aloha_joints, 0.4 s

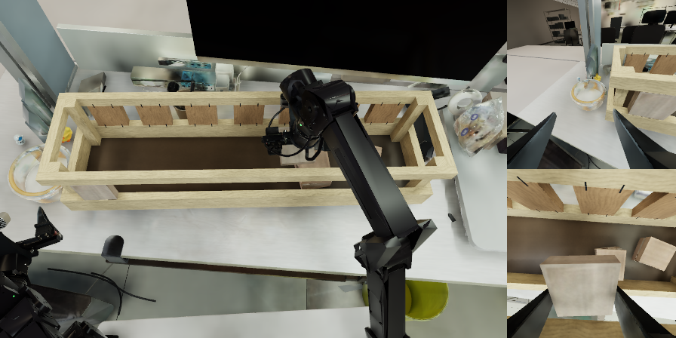R joints 26 124 137 -88 5 19, 417 -116 200, 24 4 -97, 12 -99 -1, 77. L joints 54 36 18 3 34 8, 238 461 186, 92 31 -25, 32 -95 -1, 86. Camera 0 -2 892, 46 -2 -89, 1 -100 3
[0.942, 0.633, 0.308, 0.055, 0.595, 0.139, 0.99, 0.458, 2.158, 2.383, -1.543, 0.087, 0.329, 0.88]

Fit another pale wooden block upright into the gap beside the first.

[0.942, 0.633, 0.308, 0.056, 0.595, 0.139, 1.00, 0.591, 2.087, 2.372, -1.464, 0.210, 0.469, 0.41]
